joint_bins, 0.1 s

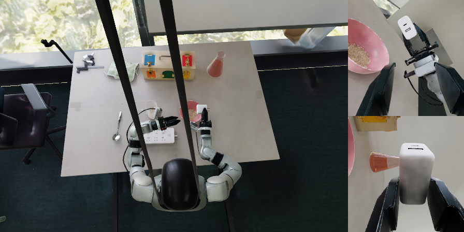R joints -33 -41 52 -18 -42 59 -13, 374 -138 144, 100 -1 9, -9 -5 99, 27. L joints -43 23 1 13 -61 66 -38, 326 4 143, 28 -96 -2, -57 -18 80, 49. Camera 40 33 1037, 32 -2 -95, 0 -100 1

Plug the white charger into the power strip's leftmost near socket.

129 132 128 132 126 127 121 38 122 127 127 137 128 129 126 151
